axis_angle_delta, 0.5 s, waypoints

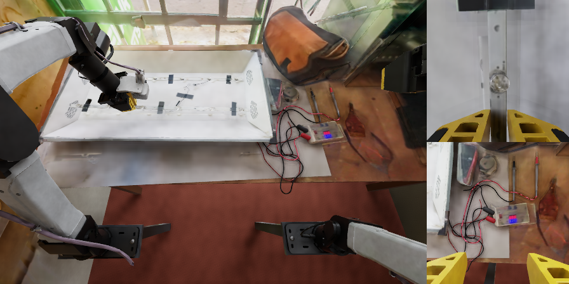R 275 -342 313, 46 2 -89, 2 -100 -1, 47. L 393 252 76, -6 -26 -96, -100 4 5, 12. Camera 56 -3 563, 39 -1 -92, -1 -100 0

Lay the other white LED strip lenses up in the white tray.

right position: 0.0 0.0 0.0; gripper: 4.8
left position: 0.7 0.0 -1.4; rotation: -0.02 -0.90 0.43 1.4; gripper: 0.0
